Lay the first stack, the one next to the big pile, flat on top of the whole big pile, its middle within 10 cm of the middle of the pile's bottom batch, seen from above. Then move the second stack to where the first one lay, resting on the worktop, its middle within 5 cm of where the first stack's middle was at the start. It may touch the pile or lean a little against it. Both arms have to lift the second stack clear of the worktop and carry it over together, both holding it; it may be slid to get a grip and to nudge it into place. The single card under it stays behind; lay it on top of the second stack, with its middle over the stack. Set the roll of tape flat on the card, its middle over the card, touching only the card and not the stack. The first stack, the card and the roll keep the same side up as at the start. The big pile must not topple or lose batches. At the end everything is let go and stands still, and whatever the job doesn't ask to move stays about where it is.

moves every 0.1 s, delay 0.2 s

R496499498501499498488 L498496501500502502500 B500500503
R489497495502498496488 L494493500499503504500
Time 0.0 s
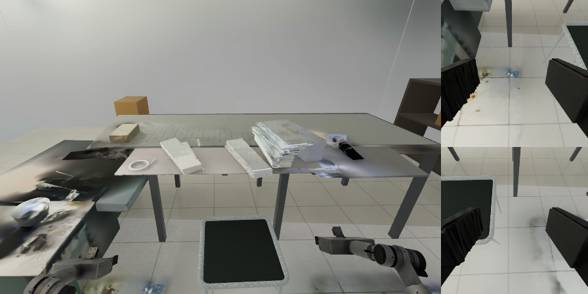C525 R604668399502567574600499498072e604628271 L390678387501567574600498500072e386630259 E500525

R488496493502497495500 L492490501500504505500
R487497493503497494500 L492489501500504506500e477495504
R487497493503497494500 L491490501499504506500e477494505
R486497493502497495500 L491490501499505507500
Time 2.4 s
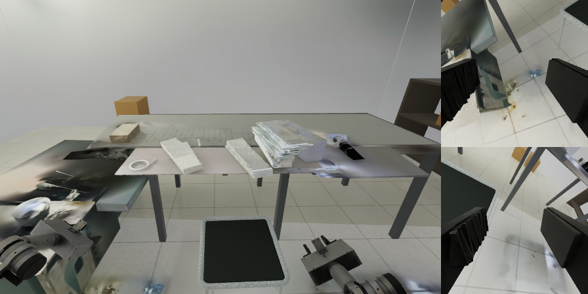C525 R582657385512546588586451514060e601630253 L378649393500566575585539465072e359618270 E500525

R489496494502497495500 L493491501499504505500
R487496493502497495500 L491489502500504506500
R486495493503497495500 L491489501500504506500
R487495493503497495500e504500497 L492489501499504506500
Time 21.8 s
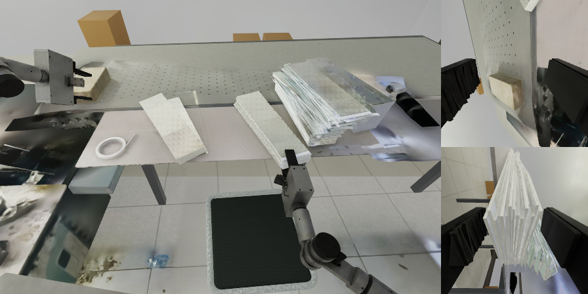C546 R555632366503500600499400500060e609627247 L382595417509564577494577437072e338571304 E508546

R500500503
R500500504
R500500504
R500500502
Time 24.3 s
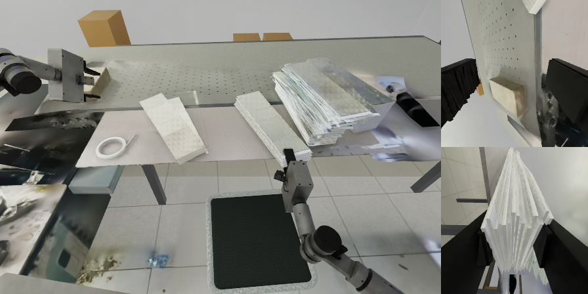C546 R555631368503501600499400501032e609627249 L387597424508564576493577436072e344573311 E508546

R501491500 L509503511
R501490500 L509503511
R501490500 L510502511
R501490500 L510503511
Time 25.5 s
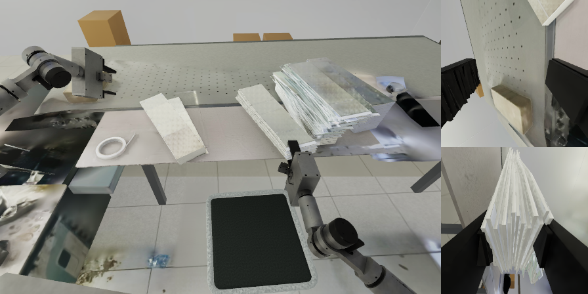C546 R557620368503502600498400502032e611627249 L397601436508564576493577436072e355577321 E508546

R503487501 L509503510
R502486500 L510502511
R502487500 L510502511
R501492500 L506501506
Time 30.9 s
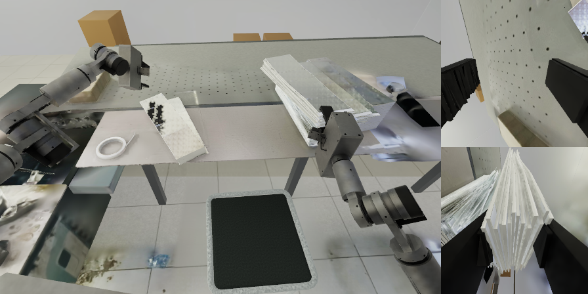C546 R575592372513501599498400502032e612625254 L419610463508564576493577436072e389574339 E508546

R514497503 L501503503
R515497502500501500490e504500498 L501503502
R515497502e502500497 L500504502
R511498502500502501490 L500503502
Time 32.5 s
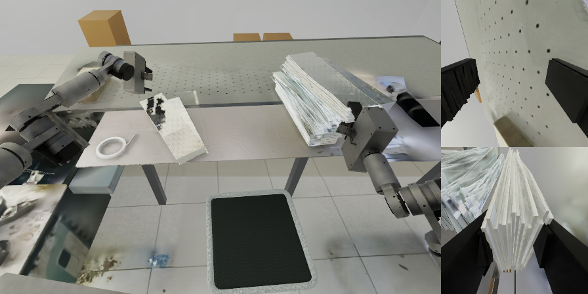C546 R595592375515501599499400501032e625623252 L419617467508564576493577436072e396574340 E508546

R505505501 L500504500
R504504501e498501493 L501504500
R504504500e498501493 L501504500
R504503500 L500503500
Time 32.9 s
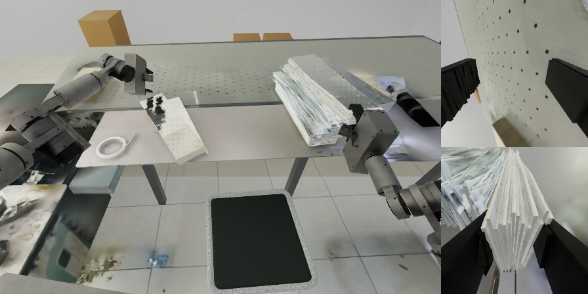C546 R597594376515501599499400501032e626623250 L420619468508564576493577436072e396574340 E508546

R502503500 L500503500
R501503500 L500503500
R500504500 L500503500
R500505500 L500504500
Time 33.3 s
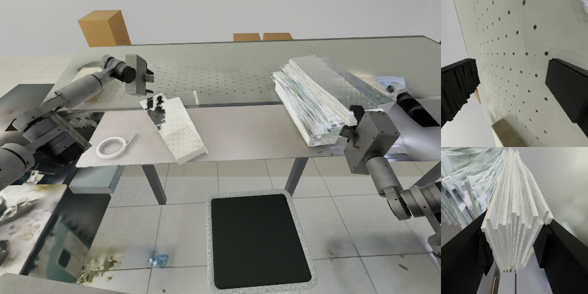C546 R598595376515501599499400501032e625623249 L420619468508564577493577437072e397574340 E508546

R500505500 L500504500
R500504500 L500504500
R500504500 L500504500
R500504500e494502493 L500504500
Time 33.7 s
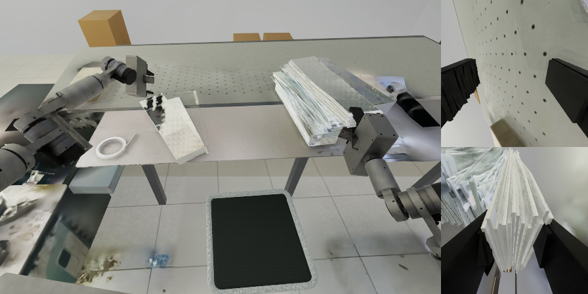C546 R598597376515501599499400501032e625624248 L420621468508564577493577437072e397575340 E508546

R500503500e494502494 L500502500
R501504499 L500502500
R500504499 L501504500
R501504500 L500504500
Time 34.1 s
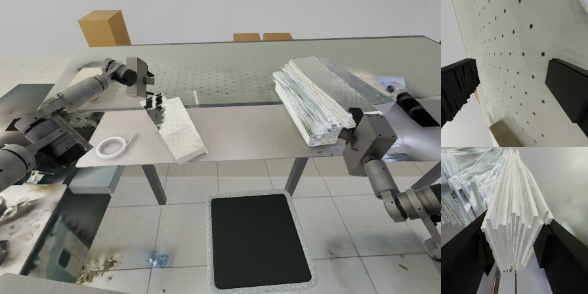C546 R598597376515500599499400500032e624624246 L420622468508564577493577437072e398575340 E508546

R501503500 L500502500
hold
hold
hold
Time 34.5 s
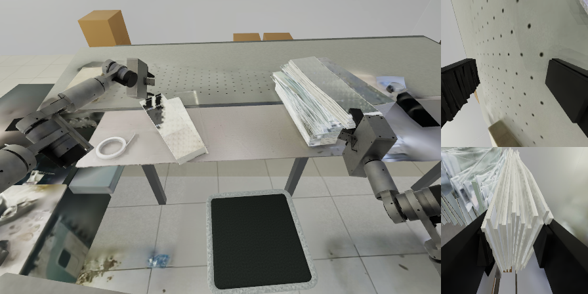C546 R598598376515500599500400500032e624624246 L420623468508564577493577437072e398576340 E508546

hold
R500501500500500499529 L502500496
R500501500500500499529 L505500493
R500500500500500500520 L506500490
L507500489
L507500489
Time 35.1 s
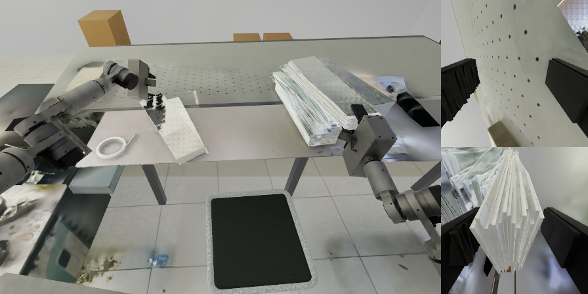C546 R598597376515500599499400500060e624624246 L422623465509564577493577437072e395578339 E508546

R500501499 L507500488
L507501490
R500500498 L507501490
R500500496 L508501488
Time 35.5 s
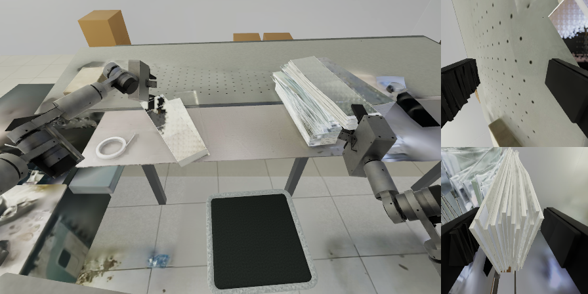C546 R598597376515500599499400500060e624624246 L424622461508563577493578437071e391581337 E508546

R500500495 L508501488
R499500495 L508500489
R499501495 L508500488
R500501495 L507501489
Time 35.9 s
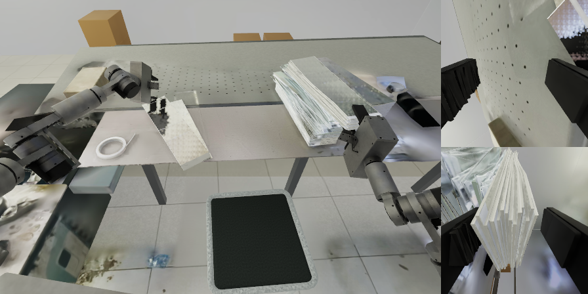C546 R598597374515499599499400499060e624624244 L427621457508563577493578437071e389583335 E508546

R499501493 L507502489
R498500490e494502487 L508501488
R498501489e493502486 L509502488
R499501489 L509502488
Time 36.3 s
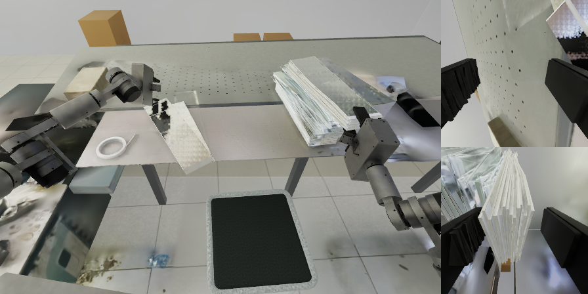C546 R596597371515499599499400500060e623624242 L430621452508563577493578437071e387585333 E508546

R499501489 L509501488
R499501490 L508501489
R496502491499499500500 L508501489
R494503491 L508501488
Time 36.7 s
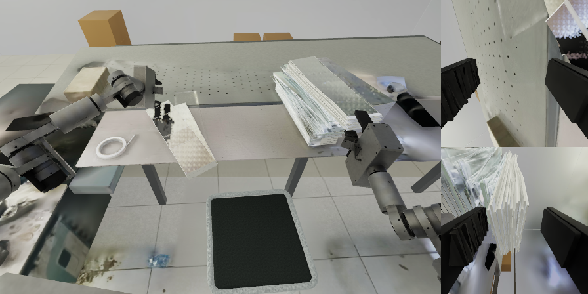C546 R596597367515499599499400499060e621625237 L433621447508563577493578437071e386587332 E508546

R494503491500498500500e494501486 L509501488
R493503490e494500485 L510501488
R495504490499499500500 L509500488
R494503491 L508501489
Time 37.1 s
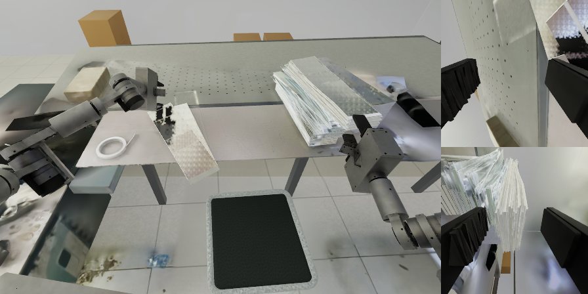C546 R593598363513500599498400500060e621625233 L437620442508563577493578437071e386589331 E508546

R492504493500498500500 L508501489
R489505493500497501500 L508500489
R489505493500497500500e493500488 L508500488
R489505493500497500500e492500487 L508500488
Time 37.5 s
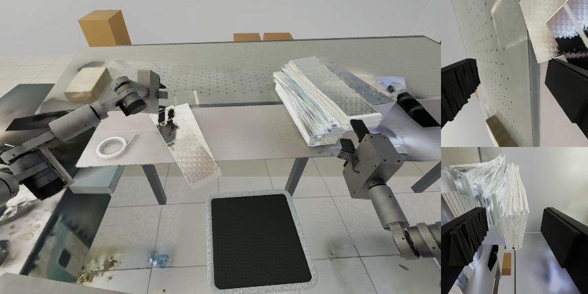C546 R590600360509500600499400500060e620625229 L440620438508563577493578437071e386590329 E508546

R489506493499498500500 L508499489
R490505493500498500500 L508499490
R489504493500497500500 L505497491
R489506493499497500500 L502494492501499500500
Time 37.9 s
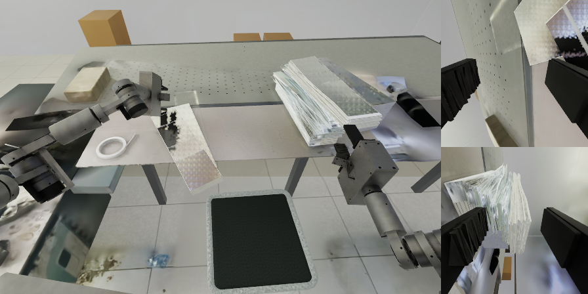C546 R585601357505499600498400500060e618624225 L442619433508563577493578437071e386592329 E508546

R489505494500497500500 L502494492
R488505493500497500500 L502493492
R489505493500497500500e492499489 L501493493
R488505493500497500500e492499489 L500492493501500500500
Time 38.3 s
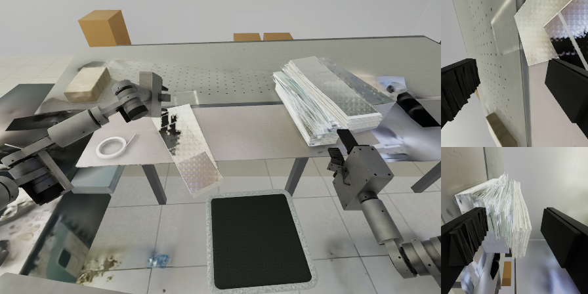C546 R580603354501500600498400500060e618624221 L444617429508563577493578437071e385592328 E508546

R494505496 L500495496
R494503496499499501500 L498497495502499500500
R490504495499498501500 L496496492503498500500
R488505494500497500500 L495496491503498500500
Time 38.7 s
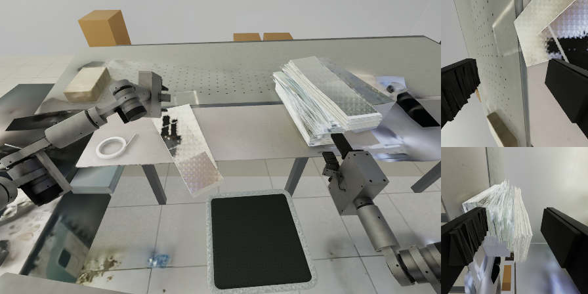C546 R576604352498500600498400500060e616624218 L444615427507562578494579439071e384593327 E508546

R489505493500497500500 L495496492503498500500
R489505493500497500500 L495495492504499500500
R488505494500497500500 L495495491504499500500
R494504497e494499493 L497499495
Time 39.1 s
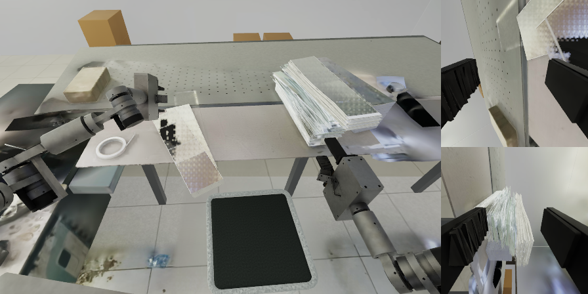C546 R571605349493499600499400499060e615623216 L441612423505557582496582443071e382595325 E508546

R493504496500498500500e494499493 L497500494502498501500
R490505494500498500500 L495500490504497501500
R489505494499497500500 L494501488506498500500
R488505494499497500500 L494502488505498500500
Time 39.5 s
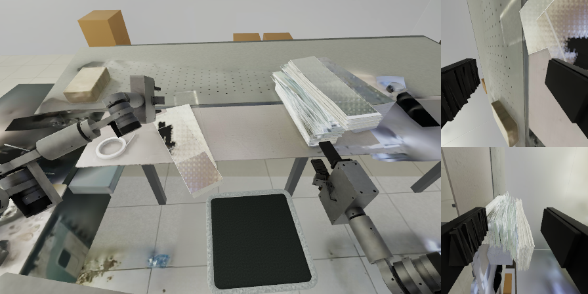C546 R567607347490499599498400499060e614623213 L439611420502553585497585447071e380597322 E508546

R488505494500497500500 L493502488505497500500
R488505494500497500500 L494500489505497500500
R494504496 L497502493
R493503497500498500500 L497501493503499500500
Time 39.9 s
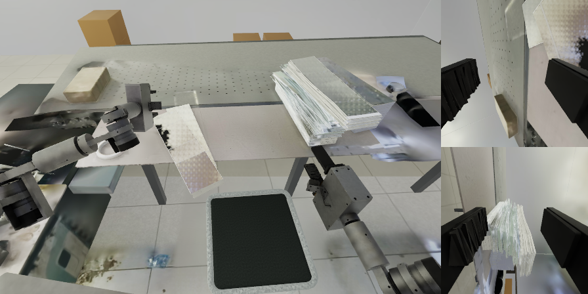C546 R562609344485500599498400499060e613622212 L436611415498546589499589454071e378600318 E508546

R489504497500497501500 L495500490505498500500
R487505496499497501500 L494502488505497501500
R487506496499497500500 L494502488505497501500
R487505497500497500500 L494501488505498500500
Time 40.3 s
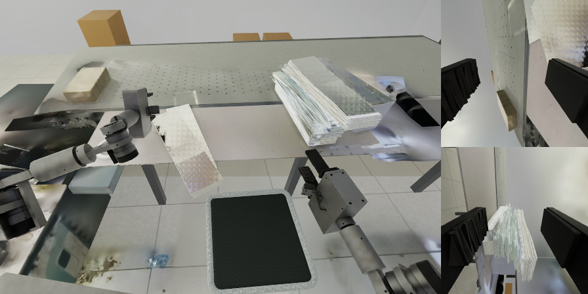C546 R558610343481500598499400500060e613622211 L434611411495540591500592460071e376603314 E508546

R488505497500497500500 L494501488505498500500
R487505497500497500500 L494502488505497500500
R487505498500497500500 L495502488505497500500
R487505498500497500500 L495501488505498501500
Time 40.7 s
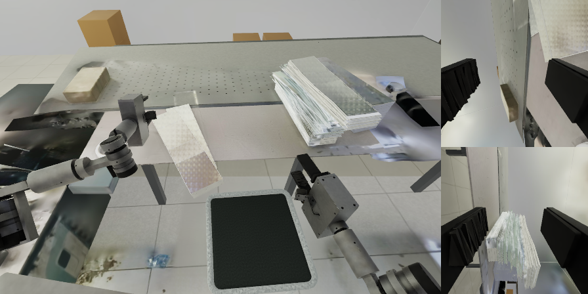C546 R552613341477500597498400500060e612622211 L431611406491533594501595467071e374605309 E508546

R487505498500496500500 L495501488504498501500
R486505498500496500500 L495502488504497500500
R487505499500497500500 L495501488505497500500
R493503499 L497501493503499500500
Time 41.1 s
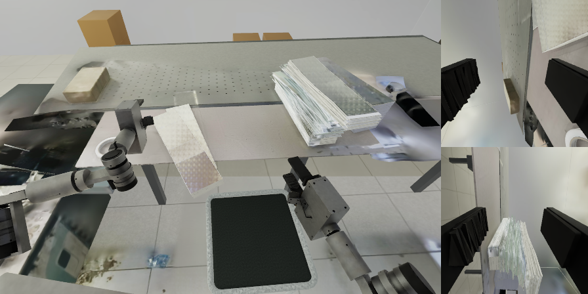C546 R547615341472500596498400500060e612622212 L429611401487526596502597474071e374608305 E508546

R492503499500498500500 L500502492502500500500
R488504498500497500500 L501503489503500500500
R487505498500497500500 L502504487504501500500
R487505499500497500500 L501503487504501500500
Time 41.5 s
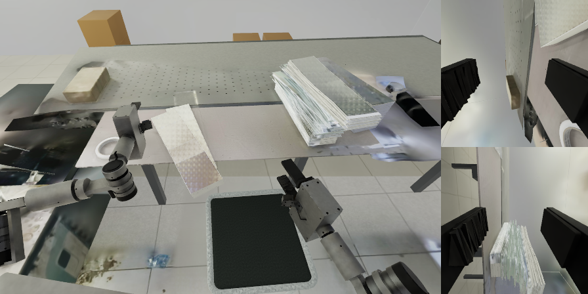C546 R542617340468500595498400500060e611623213 L429612397486521597502598479071e373609302 E508546

R486506499499496500500e503502508 L501503486503500501500
R487505498499496500500 L501503486503500501500
R493502499 L501502492
R493503499500499500500 L503503492502501500500
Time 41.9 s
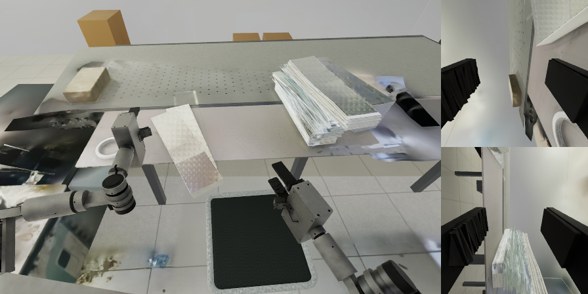C546 R536618339463501593499400500060e611624215 L429612392486515598502599485071e372611298 E508546

R490504499500498500500 L506503489502502500500e500505489
R489504499500497501500e501502506 L507505488502503500500
R490503499 L506505488502502500500
R490504499500497500500 L506505488502502500500
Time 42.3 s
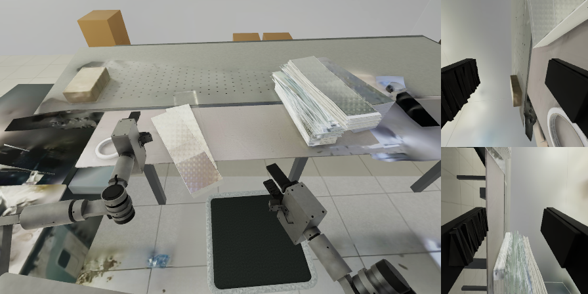C546 R533620339460501592499400500060e611624216 L431613388489512599502599488071e371612295 E508546

R489504498500497500500e503502508 L507504488502503500500
R490504499500497499500 L507504488502503501500
R491503499 L506504490
R491503499500498500500e496501501 L506504490501502500500
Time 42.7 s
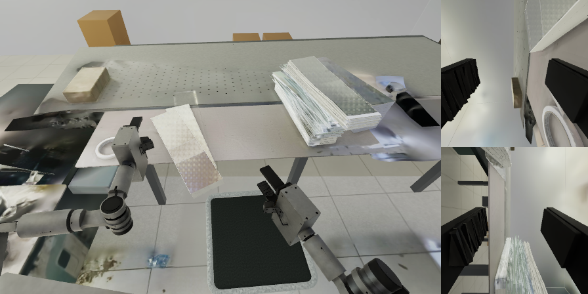C546 R528621338457500590499400500060e611625219 L434615382493509599501600492071e371613292 E508546

R490504499500498500500 L506503489502503500500
R490504499500498500500 L507504488502503500500
R490504499500497500500 L507504488501502500500
R490504499500497500500 L507504488501502500500
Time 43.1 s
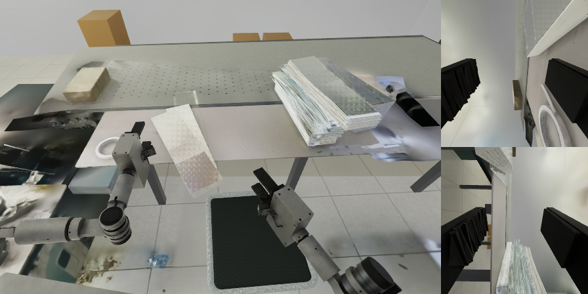C546 R525623338454501589498400500060e611625221 L437616378496506600501600494071e370613290 E508546

R489504499500497500500 L507504488502503500500
R490504498 L507504488502503501500
R491503499500498500500 L506504489502502501500
R490504499500497501500e502502508 L507503489501502500500e500503491
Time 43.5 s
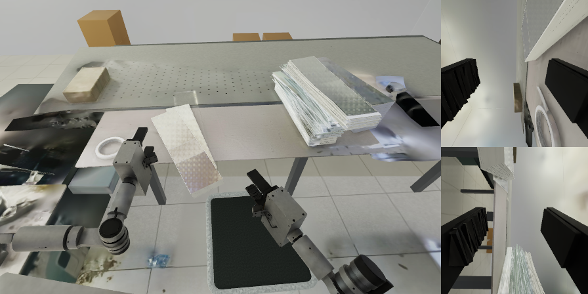C546 R520624337451501587498400500060e610626223 L440617373500504600500600496071e370614287 E508546

R490504499500497500500 L508503489501503500500e499503490
R490504499500498499500 L507504489501503500500
R489503498500497500500 L507504488501503500500
R490504499 L508504488500503500500
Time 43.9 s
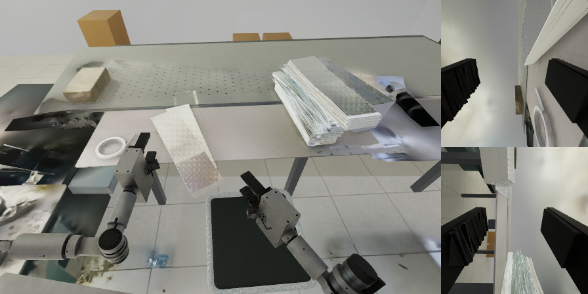C546 R515626337447501585498400500060e610626226 L443619368504501600500600499071e370615284 E508546

R490504499500497500500 L508504489500503500500
R490504499 L508504489501503500500
R490503499500498500500 L507503490501503500500
R492504499 L507503490500503500500
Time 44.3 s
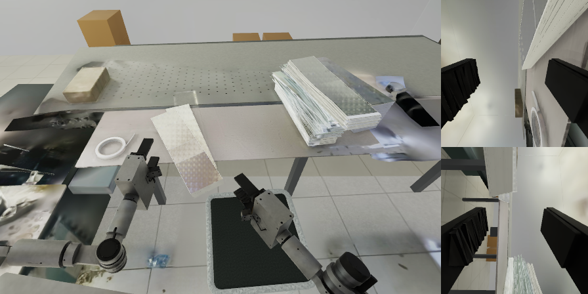C546 R512628336444501583498400500060e609627227 L446620364508500600500600500071e370615283 E508546

R493504499500498500500 L508503489500503500500
R492504499e500501506 L509503489500503500500
R492504500500498500500 L508503489500503500500
R492503500 L509503489500504500500
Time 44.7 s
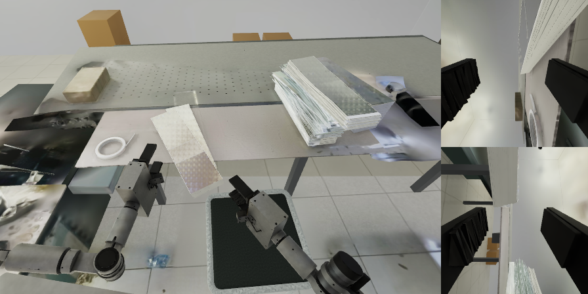C546 R508629336442501581499400500060e608627229 L449621359512500599499600500071e369615282 E508546

R493504500500498500500 L509504489500504500500
R493504500 L508503489500503500500
R494503500500498500500 L507503490500503500500
R495502500 L508503490500503500500
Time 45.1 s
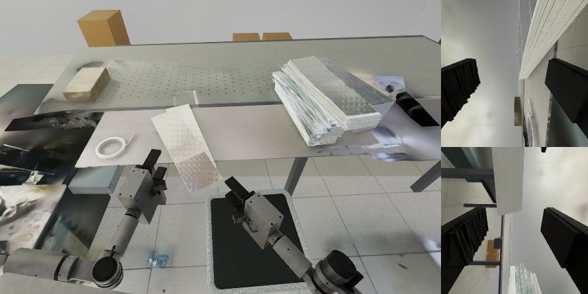C546 R505631336440501580498400500060e607627231 L453622354518500598500600500071e370615280 E508546

R498502501 L509503489500503500500
R498503500 L509503489500503500500
R498502500 L509503489500504500500
R498502500 L508503489500504500500
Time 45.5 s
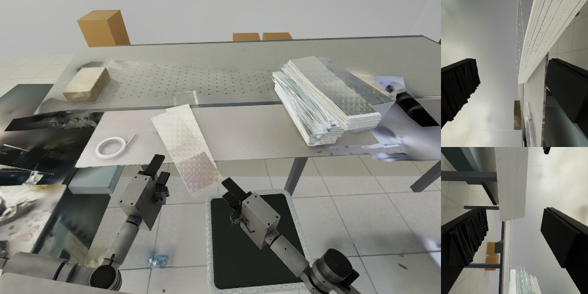C546 R503631336438500579499400499060e606627231 L457623350522499598500600501071e370616280 E508546

R498502501 L508503490500503500500
R498502501 L509503489500503500500
R499502500 L508503490500503500500
Re503500504 L508503490500503500500
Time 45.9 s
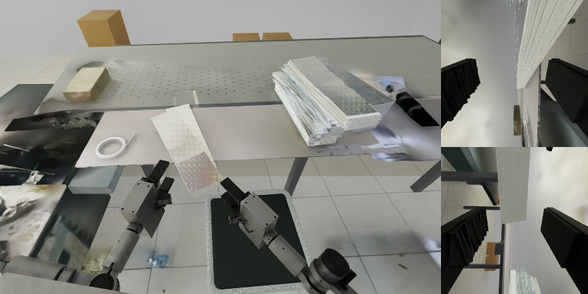C546 R502632336438500579499400499060e605627231 L461624345527499596500600501071e370616279 E508546

Re505501506 L508503489500503500500
L509503489500504500500
L509503489499504500500
L509503489499503500500e501501494
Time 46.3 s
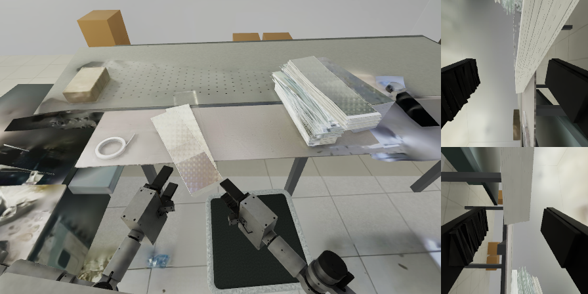C546 R502633336439501579499400500060e605627231 L464626341532499595500600501071e371616278 E508546

L508504489500503500500
L507503490500503500500
L507503491500503500500
L505502495
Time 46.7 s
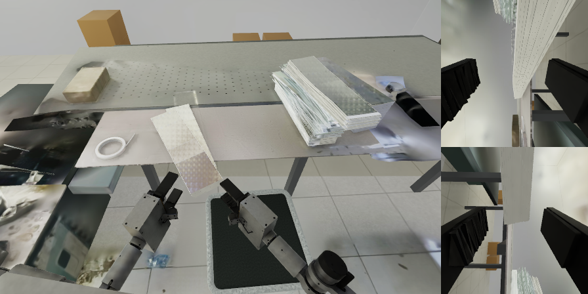C546 R502633336439501579499400500060e605627231 L468627336537500593500600500071e371617277 E508546

L505502495500502500500
L505502494
L505503494500502500500
L505503494
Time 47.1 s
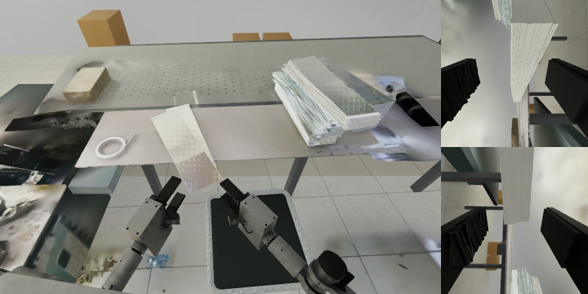C546 R502633336439501579499400500060e605627231 L470628334539500592500600500071e371617276 E508546

L504502495500502500500
L504502495
Re504500505 L504502496
Re505500506 L503502496500501500500
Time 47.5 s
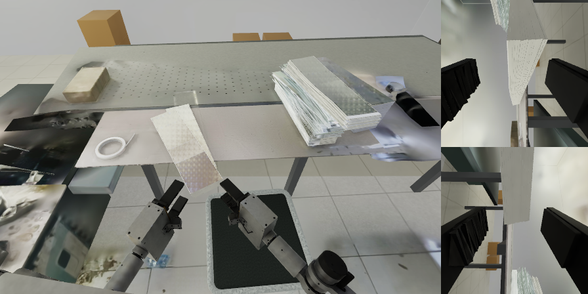C546 R502633336439501579499400500060e605627232 L472629332542500591500600500071e372617276 E508546

L503502496
L502501497500501500500
L502501497
L503501497500501500500
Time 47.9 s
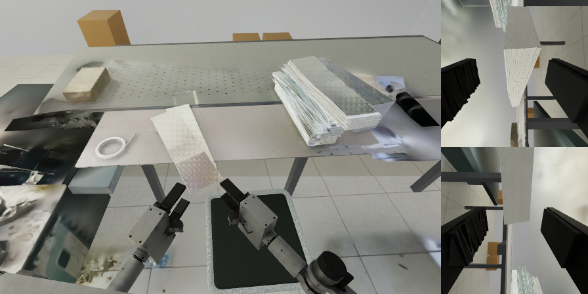C546 R502633336439501579499400500060e606628233 L474630330543500590500600500071e373618276 E508546

L503502498
L502501498500501500500
L502501498
L502502498500501500500
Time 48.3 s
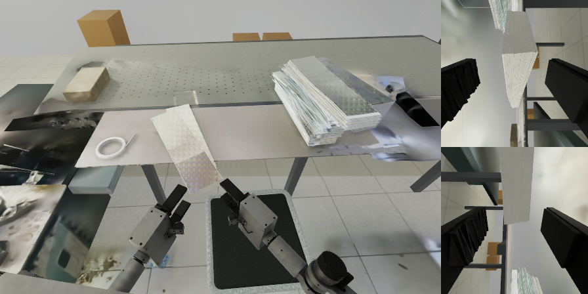C546 R502633336439501579499400500060e606628233 L474630329544500590500600500071e373618276 E508546

L502503498
Re504500505 L502503498
Re505500506 L502503498500501500500
L502502499
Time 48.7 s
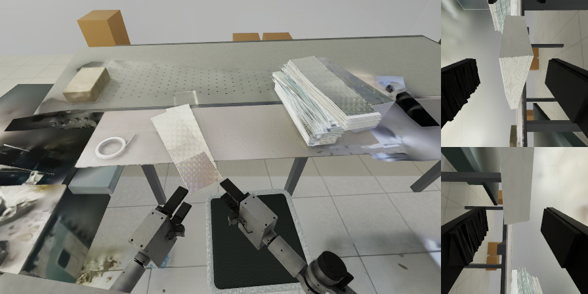C546 R502633336439501579499400500060e606628233 L475632328545500589500600500071e373618276 E508546

hold
hold
hold
hold
